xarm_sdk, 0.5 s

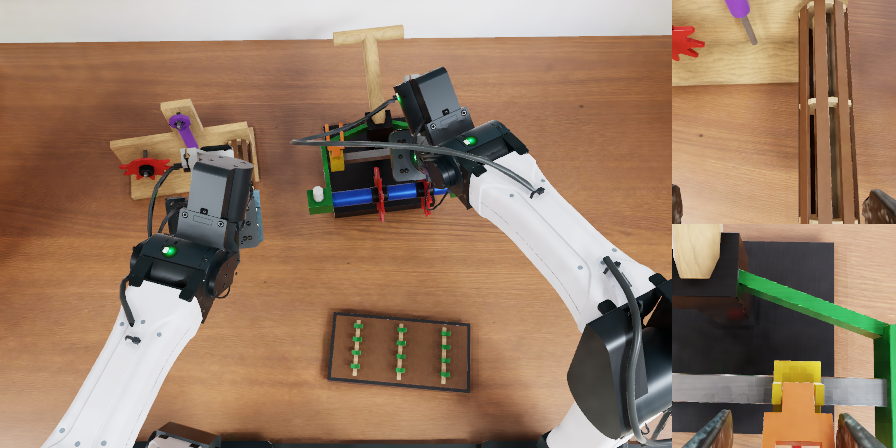R 431 -65 159, 54 8 -84, 13 -99 -1, 39. L 332 217 181, 63 19 -76, 14 -98 -12, 69. Camera 25 41 881, 37 2 -93, 0 -100 -2
right.set_servo_cartesian([431.5, -65.3, 158.9, -179.4, -32.8, 7.0])
right.set_gripper_position(354)
left.set_servo_cartesian([332.3, 217.0, 180.6, -170.7, -39.9, 2.3])
left.set_gripper_position(632)

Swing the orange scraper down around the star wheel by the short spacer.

right.set_servo_cartesian([431.1, -70.2, 171.9, -179.7, -32.9, 6.6])
right.set_gripper_position(466)
left.set_gripper_position(633)
